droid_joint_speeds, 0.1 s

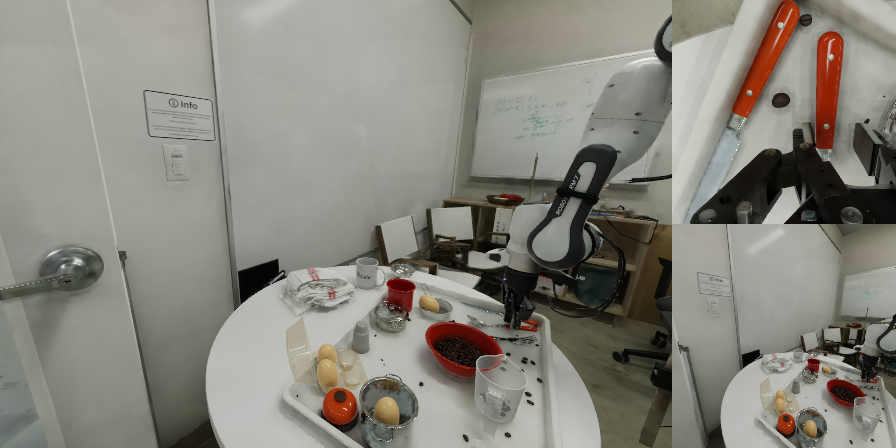R joints -32 49 4 -123 -11 172 -51, 459 -223 29, 0 2 -100, -54 84 2, 35. Camera 411 615 480, 62 -74 -25, -76 -64 2

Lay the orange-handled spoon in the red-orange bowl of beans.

[0.00, 0.00, 0.01, 0.01, -0.01, 0.00, 0.01, 0.60]
